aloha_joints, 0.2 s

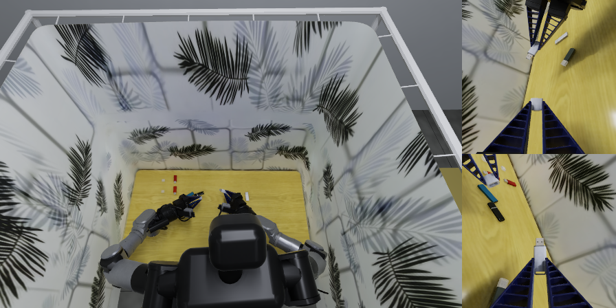R joints -21 -31 51 -100 33 25 -74, 453 -7 108, 78 53 -32, 57 -40 72, 17. L joints -25 57 -48 -80 -14 -32 84, 430 135 107, 46 -83 -32, -66 -8 -75, 17. Camera -82 0 1422, 51 -4 -86, -7 -100 0
[-0.444, 0.991, -0.844, -1.389, -0.250, -0.554, 1.473, 0.16, -0.368, -0.546, 0.893, -1.740, 0.572, 0.445, -1.296, 0.17]

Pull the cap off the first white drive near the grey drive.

[-0.408, 0.952, -0.909, -1.603, -0.164, -0.214, 1.294, 0.00, -0.320, -0.552, 0.793, -1.770, 0.458, 0.540, -1.203, 0.00]
